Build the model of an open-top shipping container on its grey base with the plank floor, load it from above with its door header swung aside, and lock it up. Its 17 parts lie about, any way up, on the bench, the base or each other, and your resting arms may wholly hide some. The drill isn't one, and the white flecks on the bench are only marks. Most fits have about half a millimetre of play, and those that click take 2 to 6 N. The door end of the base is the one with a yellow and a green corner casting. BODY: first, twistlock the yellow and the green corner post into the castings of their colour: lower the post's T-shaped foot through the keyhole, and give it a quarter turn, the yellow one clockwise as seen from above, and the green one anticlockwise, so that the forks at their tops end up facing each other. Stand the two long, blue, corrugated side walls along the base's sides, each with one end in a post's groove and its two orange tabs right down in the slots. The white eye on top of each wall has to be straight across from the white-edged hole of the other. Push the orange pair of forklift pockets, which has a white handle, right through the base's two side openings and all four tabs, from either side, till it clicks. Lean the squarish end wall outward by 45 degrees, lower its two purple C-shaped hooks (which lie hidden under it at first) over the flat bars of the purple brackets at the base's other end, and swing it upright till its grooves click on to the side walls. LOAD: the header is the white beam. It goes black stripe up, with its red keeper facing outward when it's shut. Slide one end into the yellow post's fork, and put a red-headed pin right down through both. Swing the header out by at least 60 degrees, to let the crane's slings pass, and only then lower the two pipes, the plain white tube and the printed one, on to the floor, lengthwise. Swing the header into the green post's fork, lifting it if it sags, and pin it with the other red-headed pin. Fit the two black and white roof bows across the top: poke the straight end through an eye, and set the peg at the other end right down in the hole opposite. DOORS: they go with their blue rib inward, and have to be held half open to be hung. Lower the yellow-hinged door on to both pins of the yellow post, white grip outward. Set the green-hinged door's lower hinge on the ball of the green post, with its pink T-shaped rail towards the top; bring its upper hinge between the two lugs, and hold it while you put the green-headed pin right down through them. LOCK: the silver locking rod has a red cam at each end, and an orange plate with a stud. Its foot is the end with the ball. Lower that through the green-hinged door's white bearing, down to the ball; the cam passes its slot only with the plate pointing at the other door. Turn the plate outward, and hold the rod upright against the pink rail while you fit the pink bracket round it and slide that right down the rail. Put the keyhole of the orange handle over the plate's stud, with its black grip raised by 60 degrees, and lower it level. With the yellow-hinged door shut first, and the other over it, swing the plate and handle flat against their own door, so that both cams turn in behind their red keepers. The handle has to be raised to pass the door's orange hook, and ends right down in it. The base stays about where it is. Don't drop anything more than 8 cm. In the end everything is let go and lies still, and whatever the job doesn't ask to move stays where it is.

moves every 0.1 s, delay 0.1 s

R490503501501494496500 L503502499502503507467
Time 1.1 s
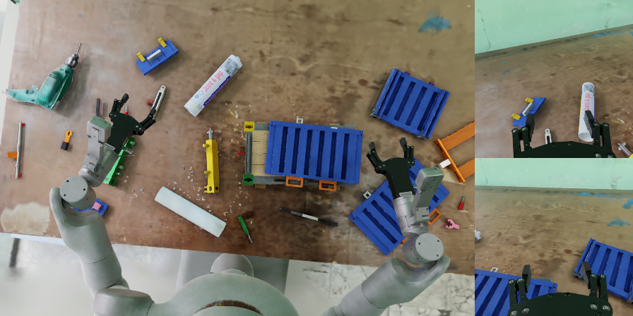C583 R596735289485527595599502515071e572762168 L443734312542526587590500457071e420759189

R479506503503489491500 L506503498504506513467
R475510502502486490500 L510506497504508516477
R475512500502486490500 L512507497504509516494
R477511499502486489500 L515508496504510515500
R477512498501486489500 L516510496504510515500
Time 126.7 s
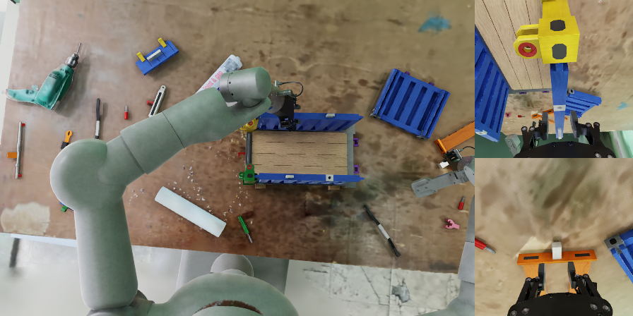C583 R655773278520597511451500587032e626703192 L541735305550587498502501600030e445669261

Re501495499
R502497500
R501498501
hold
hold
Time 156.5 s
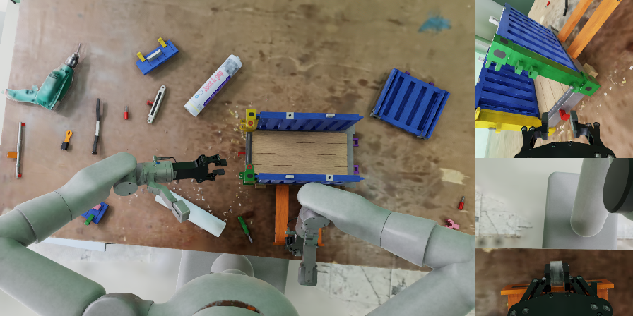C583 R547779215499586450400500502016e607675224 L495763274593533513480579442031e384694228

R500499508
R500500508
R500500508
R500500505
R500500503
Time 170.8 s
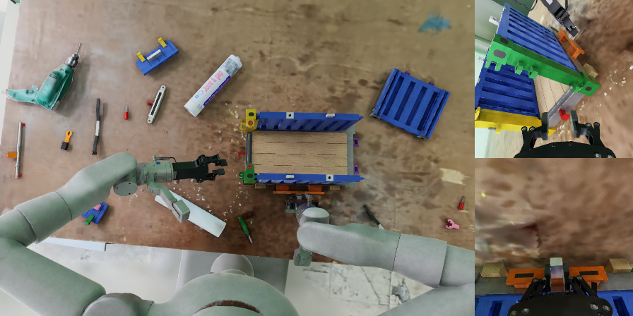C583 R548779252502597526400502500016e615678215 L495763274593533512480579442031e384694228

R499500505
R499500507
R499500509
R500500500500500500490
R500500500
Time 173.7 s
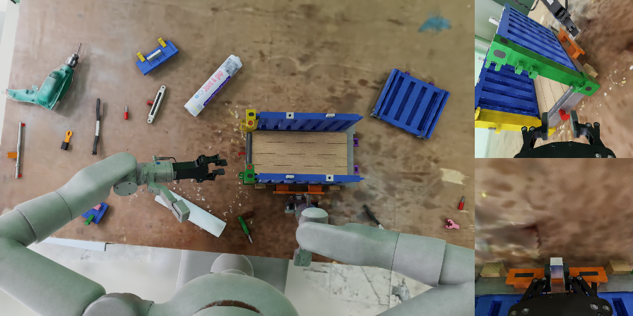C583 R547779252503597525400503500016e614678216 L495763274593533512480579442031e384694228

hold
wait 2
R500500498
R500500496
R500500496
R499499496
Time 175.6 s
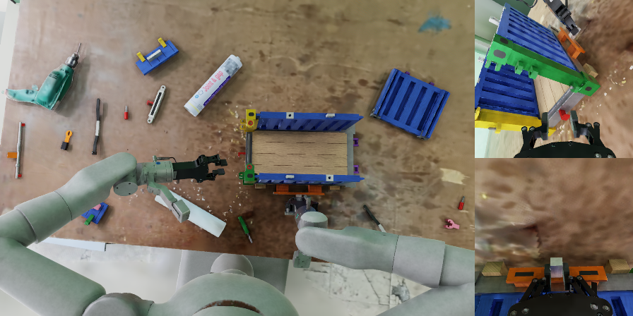C583 R547778252503596528400504500016e615678216 L495763274593533512480579442031e384694228

R499501503
R499500505
R500500500
R500500500500500500490
hold
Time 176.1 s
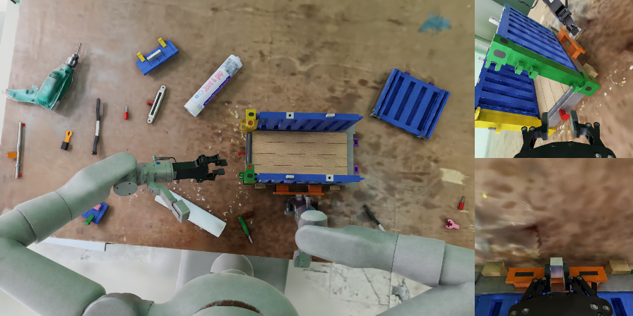C583 R547779252503596527400504500016e614678216 L495763274593533512480579442031e384694228

hold
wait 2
R500500498
R500500495
R500501496501500500490
R499503497502500500490
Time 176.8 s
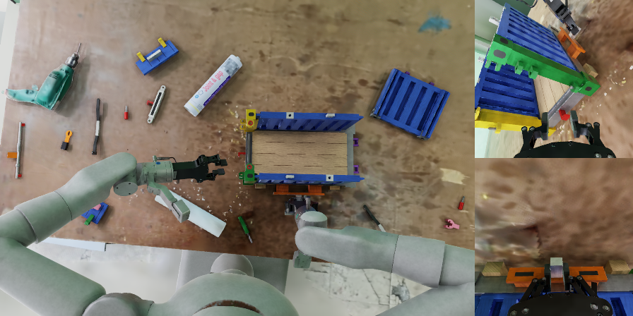C583 R547778251504596528400504500016e614678216 L495763274593533512480579442031e384694228

R499503498
R500502498
R500502498
R500502498
R500502498
R500501498
R500501498
R500501498
R500501498
R500502497
R499502496500499500490
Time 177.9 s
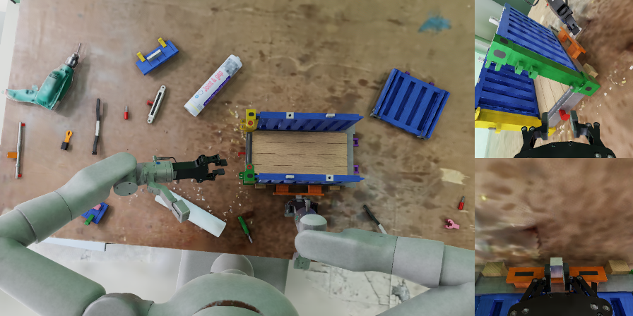C583 R547779251504595529400504500016e615679216 L495763274593533512480579442031e384694228

R499502498
R500502500
R500502501
R499501503
R500500500
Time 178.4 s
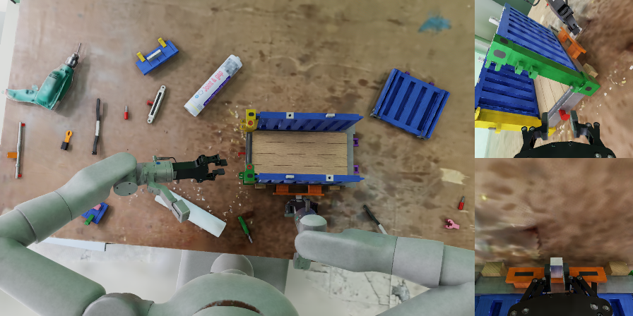C583 R547779251504596529400504499016e615679216 L495763274593533512480579442031e384694228

hold
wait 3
R500500498
R500500496
R500500497
R501499498498500500490
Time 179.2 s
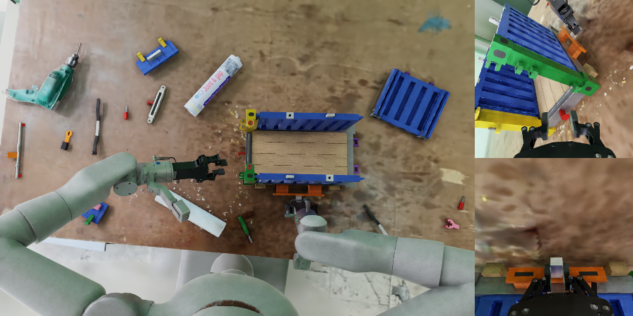C583 R547779251504596529400504499016e615679216 L495763274593533512480579442031e384694228

hold
hold
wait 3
R501500501
R501500503
R501500505
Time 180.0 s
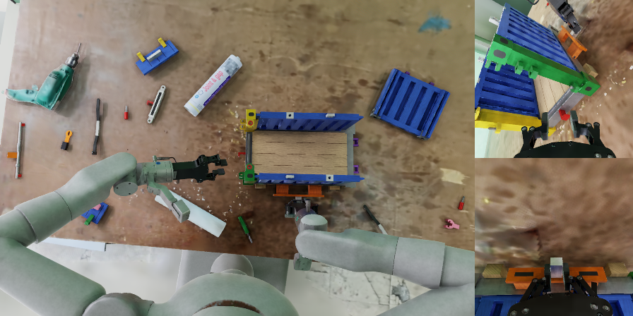C583 R547779250503596527400504499016e615678215 L495763274593533512480579442031e384694228

R501500507
R501499508
R501499510
R500500500500500500490
hold
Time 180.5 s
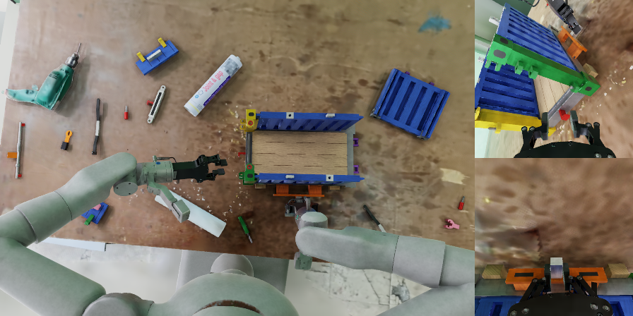C583 R547779250503597526400504498016e615678216 L495763274593533512480579442031e384694228

hold
hold
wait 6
R499499501499500500490
R498499501
R498499501
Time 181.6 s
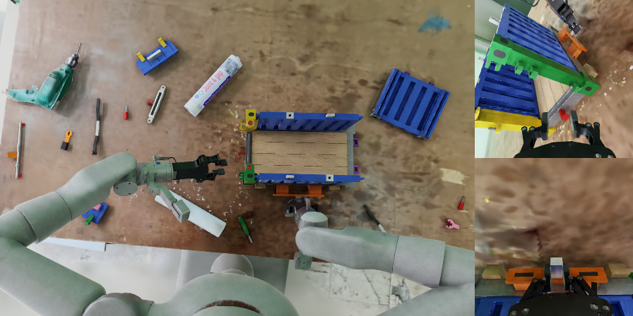C583 R547779250503597525400504499016e615678216 L495763274593533512480579442031e384694228

hold
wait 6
R498499501499500500490
R497499501
R497499503
R497499505
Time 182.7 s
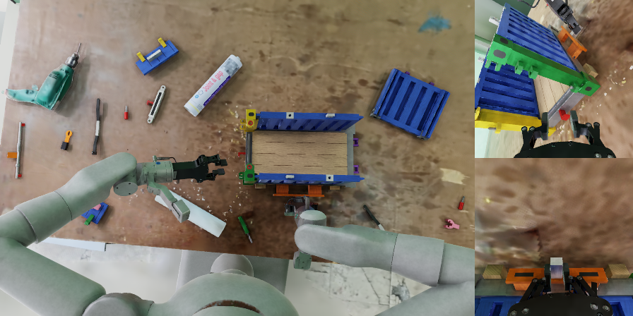C583 R547779250504597524400505499016e614678217 L495763274593533512480579442031e384694228

R497499507e495493504
R500500500500500500490
hold
hold
hold
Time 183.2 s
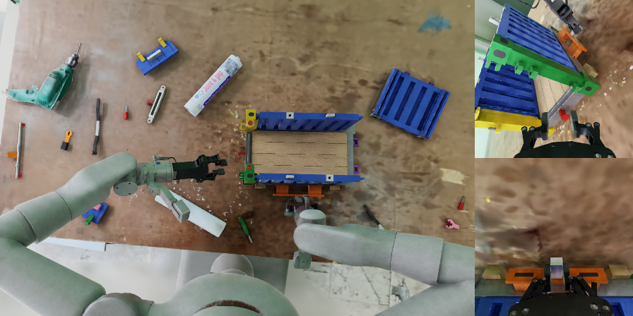C583 R547779250505597524400505499016e613676217 L495763274593533512480579442031e384694228

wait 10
R500500502
R500500503
R500500505
R500497506502501499490
R500493507504502499490
R501490507504502499490
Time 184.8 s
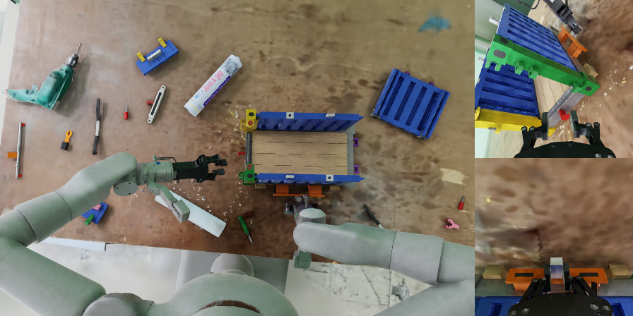C583 R547778251505597524400505500016e613676218 L495763274593533512480579442031e384694228

R500492506
R500498508
R500500500500500500490
R500500500
hold
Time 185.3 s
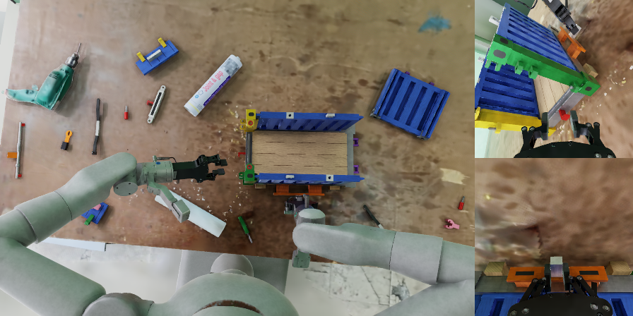C583 R547778251505597524400505501016e612676218 L495763274593533512480579442031e384694228

hold
hold
R500500501500500500514
R500500501500500500512
R500500500500500500510
R502501498
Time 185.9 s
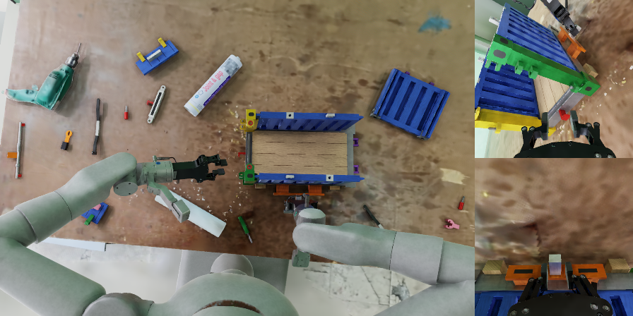C583 R547778252505597525400505501026e613676218 L495763274593533512480579442031e384694228

R502501498
R501501498
hold
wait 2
R500502499497500501500
R500504499495500502500
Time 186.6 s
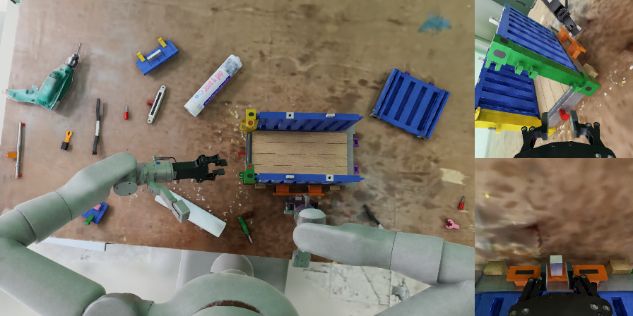C583 R547779251505597522400505500026e613676217 L495763274593533512480579442031e384694228

R500504501495501503500
R500504501495501503500
R500504501495501503500
R500504501495501503500
R500502502498501502500
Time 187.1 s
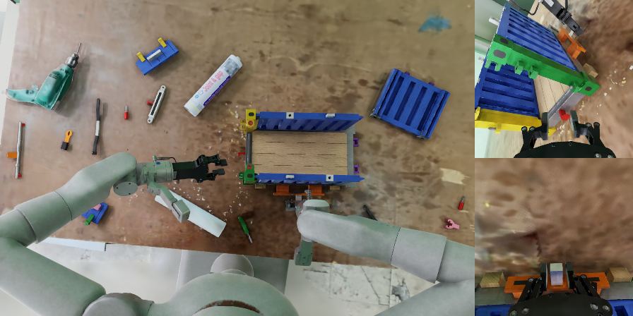C583 R547781250501599513400500501026e613677217 L495763274593533512480579442031e384694228

R500500502
R499499502500500500474
R499499501500500500474
R499499502501500500484
R500499502501500500485
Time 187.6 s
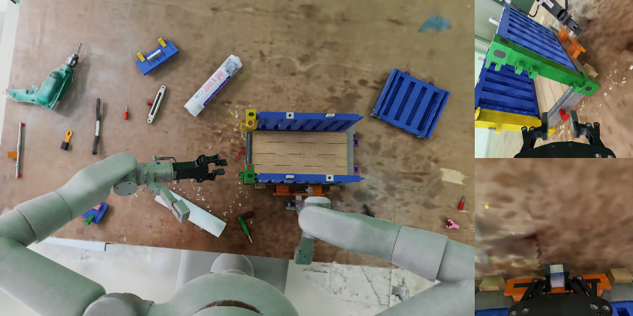C583 R547781250500599512400500501016e613677217 L495763274593533512480579442031e384694228

R500499502500500500485
R500499502500500500485
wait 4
R500499500
R500499499
R500500499502500500490
hold
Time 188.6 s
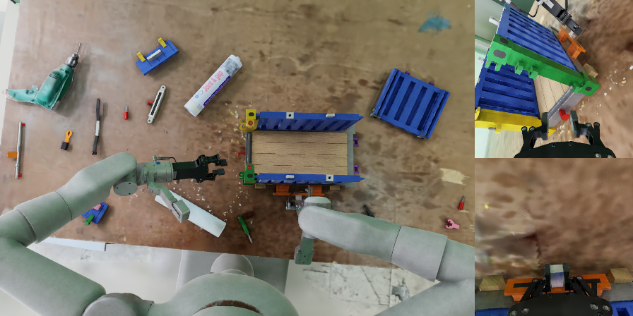C583 R547781250500599513400500501016e614677217 L495763274593533512480579442031e384694228

R500501499502500501490
R500502499503501501490
hold
hold
hold
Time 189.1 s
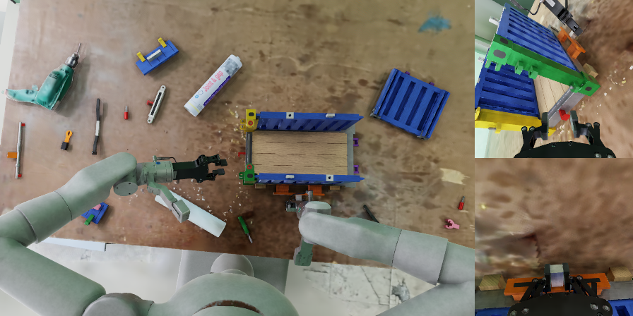C583 R547781250500599517400500502016e614678216 L495763274593533512480579442031e384694228

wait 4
R500501498501499499490
R500502498502499498490
R500501498
R500501499
R500501501
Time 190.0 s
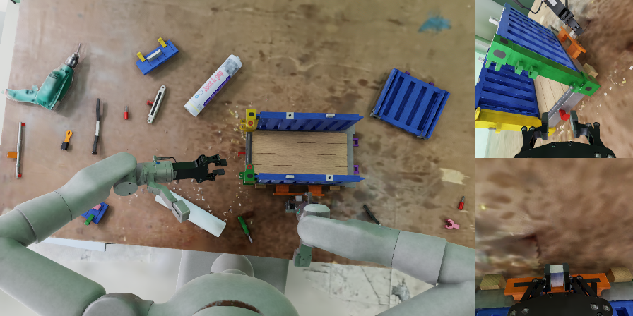C583 R547781250501598519400501502016e614678216 L495763274593533512480579442031e384694228

R500501503
R500501504
R500500505
R500500506
R500500507
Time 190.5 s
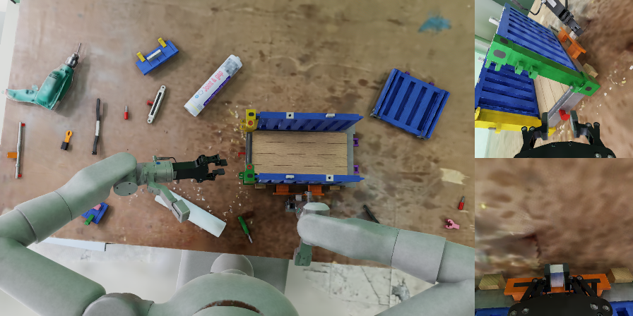C583 R547782251501598517400501501016e614678217 L495763274593533512480579442031e384694228

R500500500500500500490
hold
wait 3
R500500499
R500500497
R500500497499500500490
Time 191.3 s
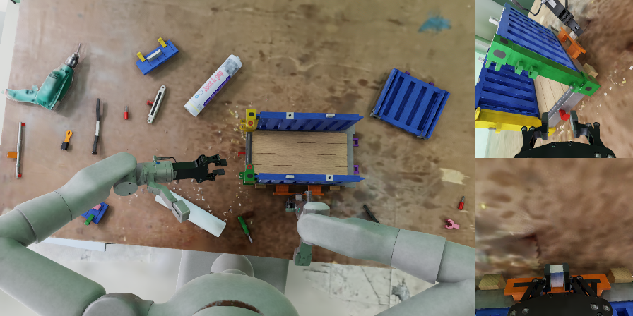C583 R547782250501598518400501501016e614678217 L495763274593533512480579442031e384694228

R500499497
hold
hold
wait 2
R500500501
R500500503
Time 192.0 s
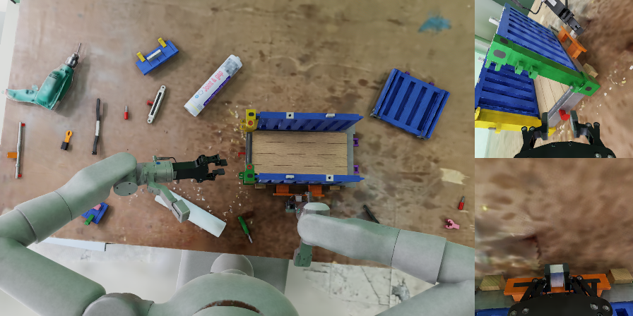C583 R547781250501599517400501501016e614677217 L495763274593533512480579442031e384694228

R500500504
R500500505
R500500506
R500500507
R500500508
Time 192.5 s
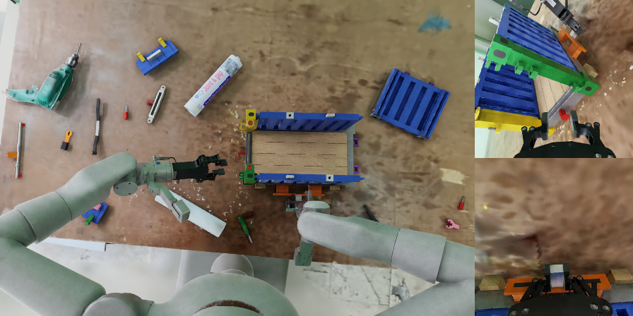C583 R548782251501599516400501501016e614677217 L495763274593533512480579442031e384694228

R500500507
R500500507
R500500507
R500500507
R500500507
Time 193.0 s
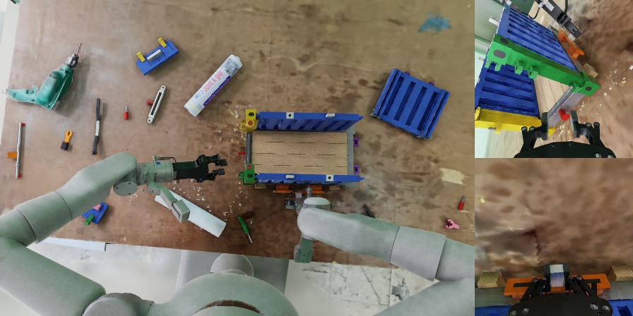C583 R547782252501599515400501501016e613677218 L495763274593533512480579442031e384694228

R500500507
R500500500500500500490
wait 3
R500500502
R500500503
R500500503
R500500504
R500500505
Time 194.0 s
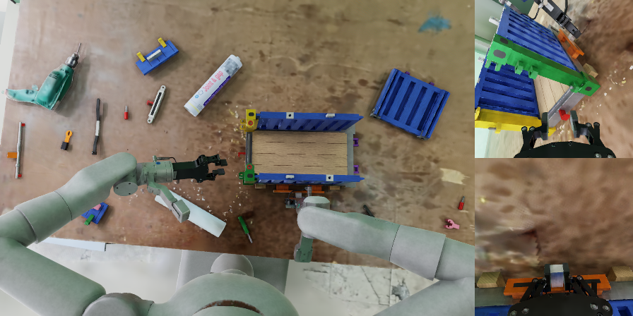C583 R547782252501599515400501501016e613677218 L495763274593533512480579442031e384694228

R500500506
R500500506
R500500506
R500500506
R500500506
R500500506
R500500506
R500500506
R500500506
R500500506
R500500506
R500499505
R500499503
R500499503
R500499504
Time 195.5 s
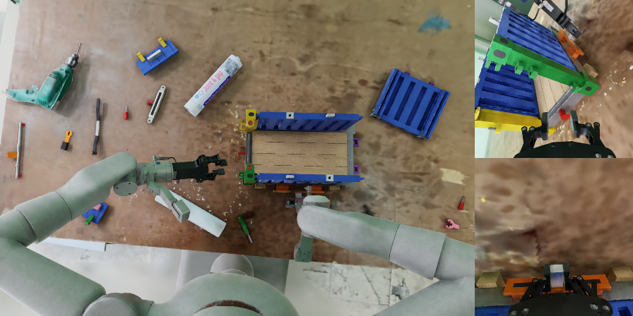C583 R547782252501599514400501501016e613677218 L495763274593533512480579442031e384694228

R500499504
R500499504
R500499503
R500499503
R500499503
R500499503
R500499503
R500499503
R500499504
R500499504
R500499504
R500500502502499500490
R499501503504499500490
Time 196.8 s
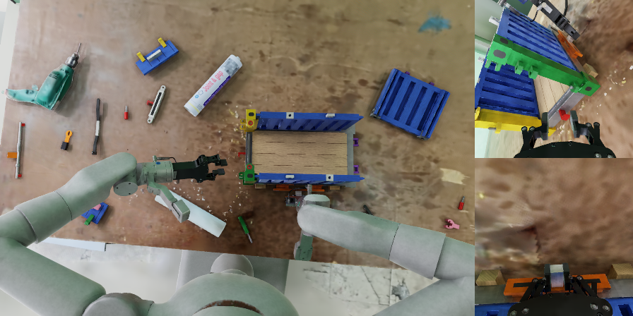C583 R547781254501598517400501500016e613677218 L495763274593533512480579442031e384694228

R499503501504500501490
R500503500
R500501499501501500490
R501498500503501499490
R502497501505500498490
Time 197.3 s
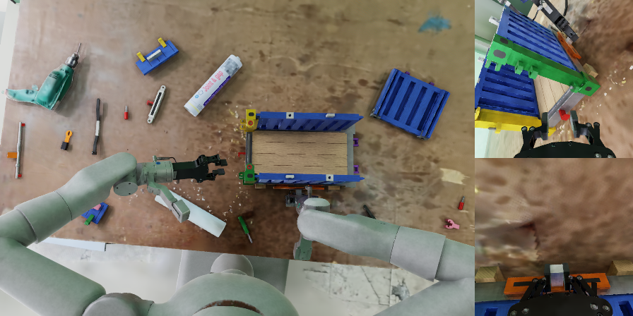C583 R547781255501597522400501501016e613678217 L495763274593533512480579442031e384694228

R501499500504499499490
R500504501
R499507502502500500490
R499506500503500500490
R500500500500500500490
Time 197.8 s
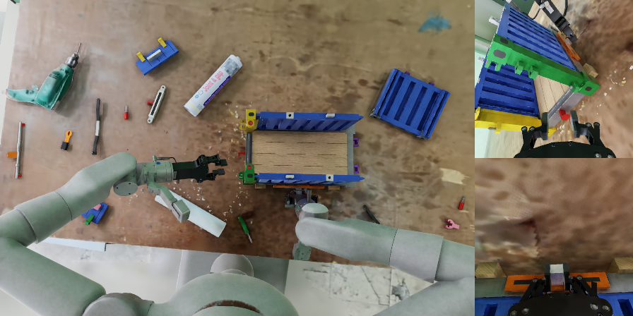C583 R548781257502596528400502501016e613678218 L495763274593533512480579442031e384694228

R500500500
hold
hold
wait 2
R500500499500500500517
R500500499500500500517
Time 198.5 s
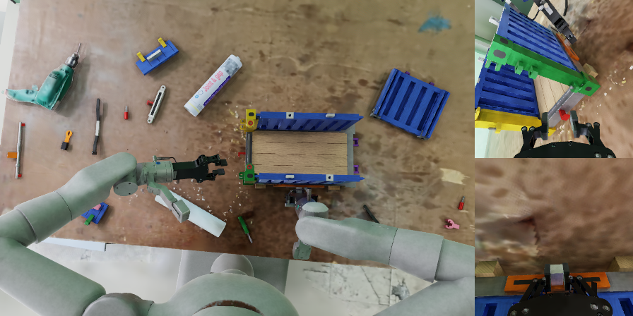C583 R548781257502596528400502501022e613678218 L495763274593533512480579442031e384694228

R500500499500500500515
R500501498
R500501498
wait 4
R500498499
R500495499
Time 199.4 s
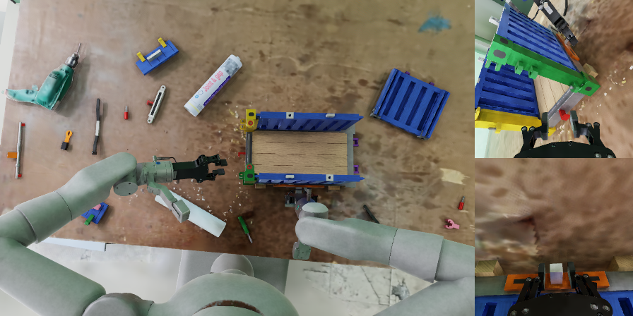C583 R548781256502596527400502501032e613677217 L495763274593533512480579442031e384694228

R500489501
R499485502
R499480502
R499477502
R499481495498505504500
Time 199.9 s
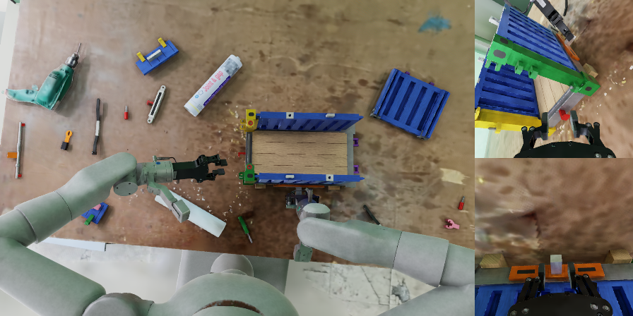C583 R547774256502596526400502501032e615676214 L495763274593533512480579442031e384694228

R499486488494511508500
R498488485492513510500
R497487487492513511500
R496486487492512511500
R495485488492512512500e509498478
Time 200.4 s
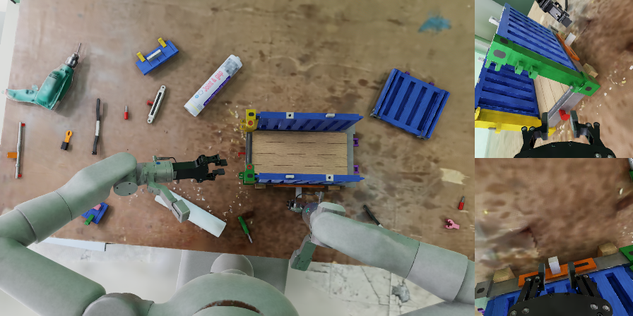C583 R546768247490599512403488522032e620675205 L495763274593533512480579442031e384694228

R493483490493512512500e508498479
R494482492493513511500
R493482494493512512500
R493481495493512512500
R494480497493512513500
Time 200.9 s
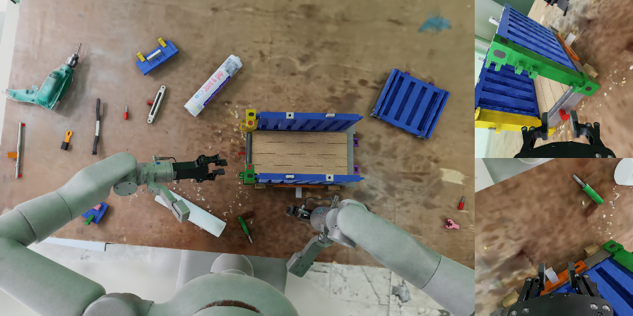C583 R542760241470596500415473545032e624677195 L495763274593533512480579442031e384694228

R494479498494512513500
R495478500494513512500
R495478501494513512500
R497477504494512513500
R499476505494512513500
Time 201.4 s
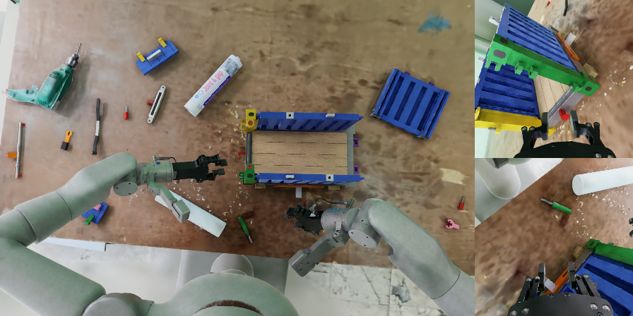C583 R538750239449586496434464566032e627681184 L495763274593533512480579442031e384694228

R501476508494513513500
R502476509495513513500
R504477511495513512500
R506476512495514512500
R509477515495514512500
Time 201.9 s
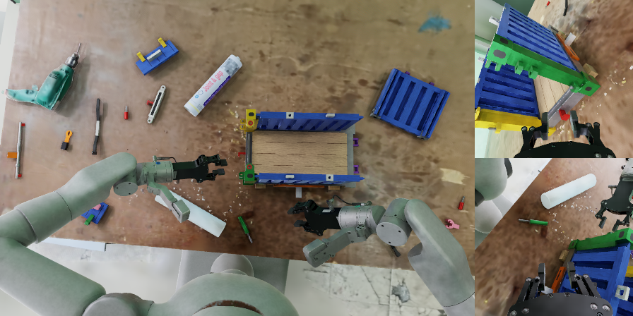C583 R538738242431572500459461583032e628686175 L495763274593533512480579442031e384694228

R511477516495514512500
R508486511497508507500
R504495505500503502500
R501498501
hold
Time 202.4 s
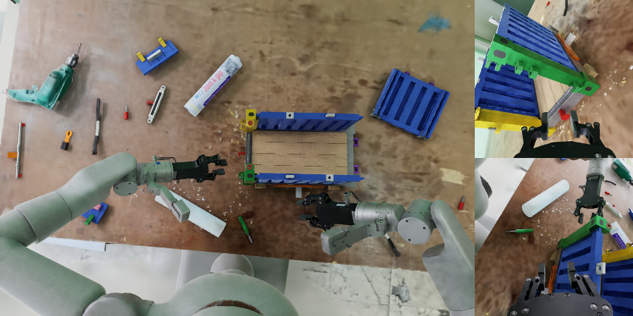C583 R541733246424564506474462589032e628688170 L495763274593533512480579442031e384694228

hold
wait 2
R506492509498506504500
R512483516496512509500
R519481521495515511500
R521482522495515511500
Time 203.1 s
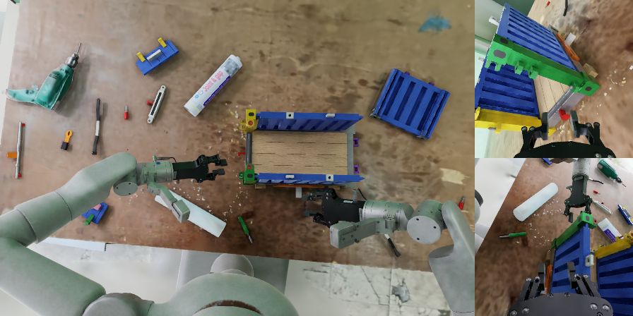C583 R545727251419557513489464593032e628690168 L495763274593533512480579442031e384694228

R524484524495516510500
R526485525495516509500
R517492515497510505500
R517494515498509505500
R523492521497512507500
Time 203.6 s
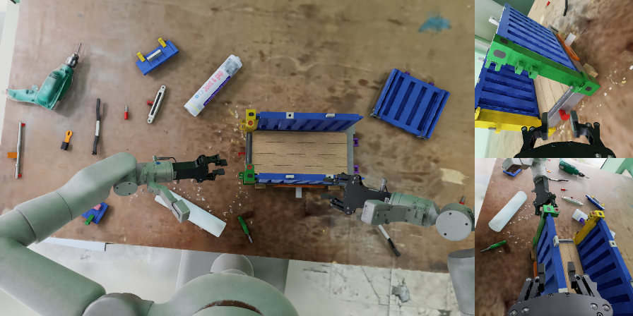C583 R555721261416547527514471595032e628692164 L495763274593533512480579442031e384694228

R520495518497511505500
R520498517497511504500
R524498521496512505500
R523499519496511505500
R523501519497511504500
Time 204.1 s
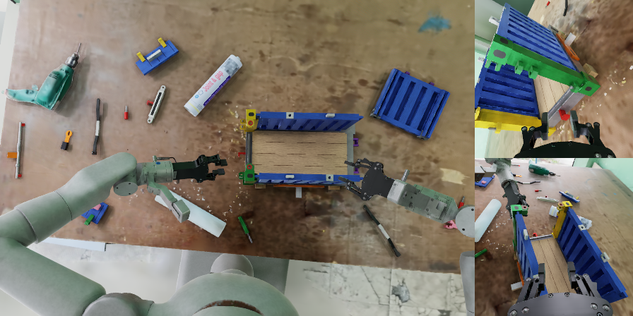C583 R566719271419542542536479591032e628693163 L495763274593533512480579442031e384694228

R526502522497512504500
R525503521496511504500
R524506521496511503500
R525507523497512503500
R525508522497512503500
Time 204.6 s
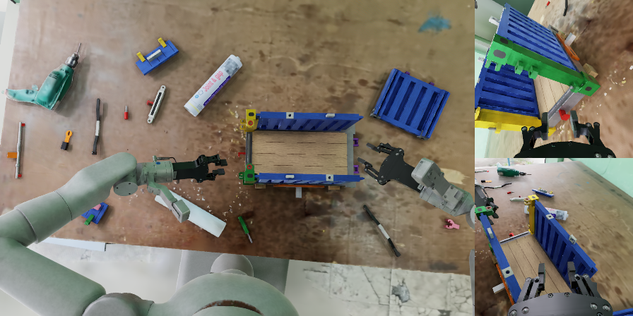C583 R579719282427539556555486582032e628692165 L495763274593533512480579442031e384694228

R525510522496512502500
R525512523496512502500
R525512523497512502500
R525515522497512502500
R525516522497512502500
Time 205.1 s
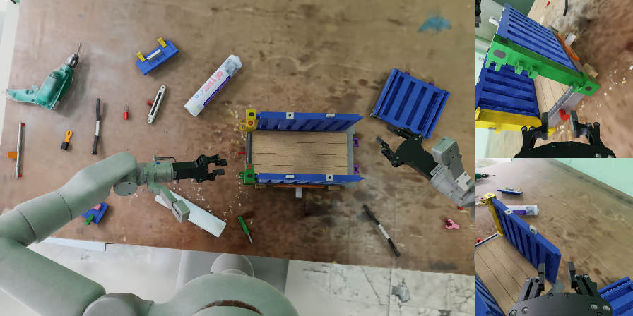C583 R592724294439539569573492568032e628690168 L495763274593533512480579442031e384694228

R524518523497512501500
R524519522497512501500
R523521521497512501500
R523521521497512501500e501503513
R521523521498512500500e500505514
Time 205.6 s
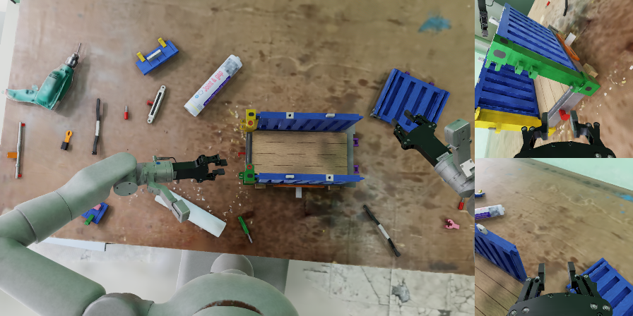C583 R605730306455540580586495551032e629689174 L495763274593533512480579442031e384694228

R521530519497512501500
R519531516496511501500
R519525518497512501500
R519527517498513501500
R516526514498512500500
